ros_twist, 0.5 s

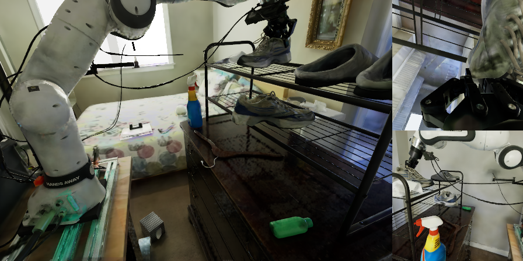R 832 195 398, 47 8 -88, -35 93 -11, 19. Camera 266 -548 440, 20 88 -43, 97 -25 -6

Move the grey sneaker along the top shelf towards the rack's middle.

twist: {linear: {x: -0.008, y: -0.001, z: 0.011}, angular: {x: 0.00, y: 0.00, z: 0.00}}
gripper: {position: 0.000}
